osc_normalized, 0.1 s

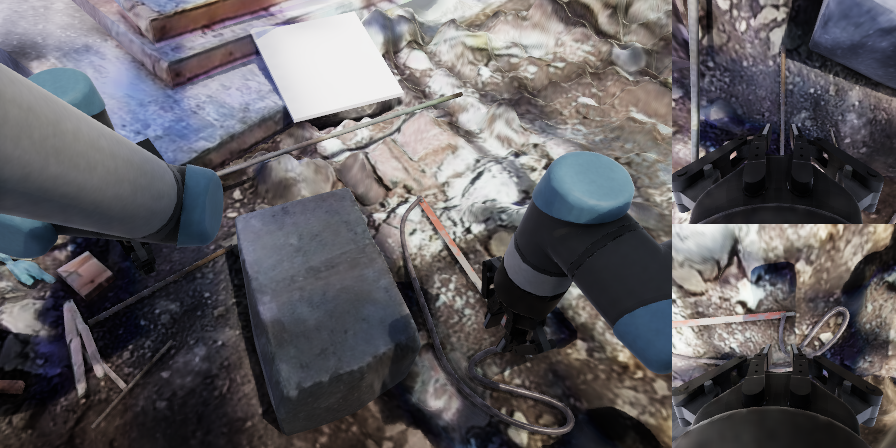R 295 -181 76, 12 -1 -99, -99 -4 -12, 28. L 547 265 91, 8 -4 -100, -94 -32 -7, 28. Camera -18 139 682, 67 -20 -72, -29 -96 0

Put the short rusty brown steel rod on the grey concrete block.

[0.000, -0.001, -0.010, 0.000, 0.000, 0.000, 0.35, 0.003, -0.002, 0.001, 0.000, 0.000, 0.000, 0.35]
